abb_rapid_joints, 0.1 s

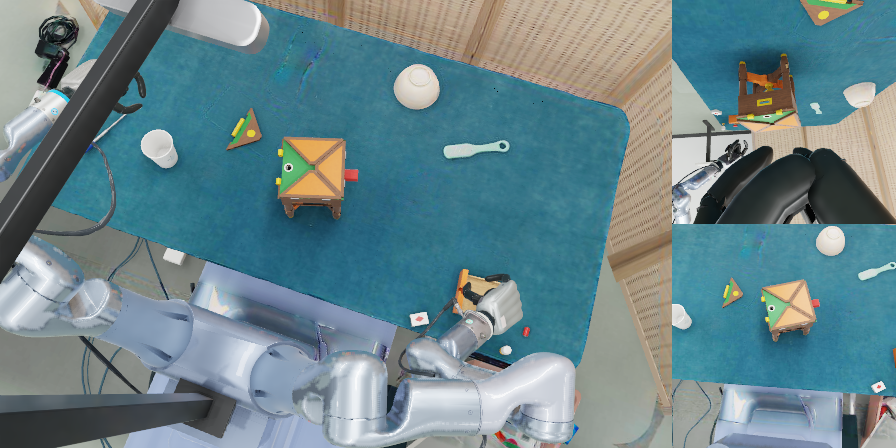R joints 20 -69 7 -121 -21 84 -4, 313 -400 122, 61 53 -59, 62 -78 -5, 34, tips -22 89 120, -41 115 146, -39 76 93, -50 75 74, -64 75 60. L joints -29 -33 -7 -108 73 46 -29, 395 355 278, 16 -75 -64, 99 14 9, 14, tips 9 96 116, 33 107 145, 30 72 85, 43 78 70, 57 75 56. Camera 7 -193 1224, 28 10 -95, 34 -94 0
T_ROB_R: MoveAbsJ [19.8,-68.8,7.3,-121.2,-20.9,83.6,-4.3], vmax, fine, tool0;
T_ROB_R: g_MoveTo 33.6;
T_ROB_R: Set_thumb [-22.0,88.9,119.6];
T_ROB_R: Set_index [-41.3,115.3,145.9];
T_ROB_R: Set_middle [-39.0,75.8,92.5];
T_ROB_R: Set_ring [-50.4,75.3,73.7];
T_ROB_R: Set_little [-64.1,74.9,59.6];
T_ROB_L: MoveAbsJ [-28.8,-33.2,-6.6,-108.4,73.2,45.7,-28.9], vmax, fine, tool0;
T_ROB_L: g_MoveTo 14.4;
T_ROB_L: Set_thumb [9.4,96.5,115.6];
T_ROB_L: Set_index [33.3,106.6,145.5];
T_ROB_L: Set_middle [29.7,71.6,85.2];
T_ROB_L: Set_ring [42.6,78.5,69.8];
T_ROB_L: Set_little [56.5,74.9,56.3];

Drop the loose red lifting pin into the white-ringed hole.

T_ROB_R: MoveAbsJ [17.9,-70.6,8.6,-119.3,-17.5,85.7,-2.9], vmax, fine, tool0;
T_ROB_R: g_MoveTo 38.8;
T_ROB_R: Set_index [-41.3,115.0,145.8];
T_ROB_L: MoveAbsJ [-28.9,-33.2,-6.7,-108.1,73.6,46.0,-29.0], vmax, fine, tool0;
T_ROB_L: g_MoveTo 15.1;
T_ROB_L: Set_index [33.3,106.6,145.4];
T_ROB_L: Set_ring [42.5,78.5,69.7];
